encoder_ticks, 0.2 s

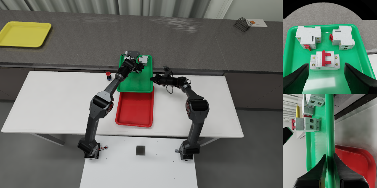R joints 5 119 -79 83 51 -33, 470 -84 119, 38 81 -44, 0 -47 -88, 11. L joints -30 128 -126 17 53 -32, 532 47 193, 67 -7 -74, -11 -99 0, 68. Camera -140 9 1001, 48 -1 -87, 1 -100 2
2104,3403,1153,2988,2628,1668,11,1709,3505,613,2239,2650,1686,68

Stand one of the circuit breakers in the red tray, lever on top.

2101,3402,1153,2986,2628,1669,0,1715,3541,582,2244,2642,1687,68
